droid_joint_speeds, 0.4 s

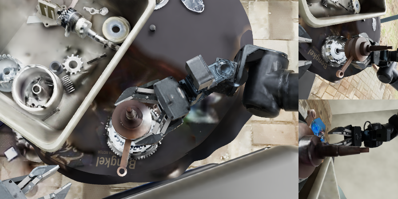R joints -29 -43 80 -92 -44 -30 43, 263 33 110, -17 98 3, 98 17 -4, 75. L joints -14 105 -69 -145 41 -2 -7, 201 184 132, 26 -72 -64, -94 -34 0, 32. Camera 157 22 797, 20 -7 -98, -31 -95 0

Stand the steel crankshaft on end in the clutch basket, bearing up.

[0.02, 0.04, 0.00, 0.09, 0.01, -0.05, 0.03, 0.69, 0.00, 0.00, 0.00, 0.00, 0.00, 0.00, 0.00, 0.70]
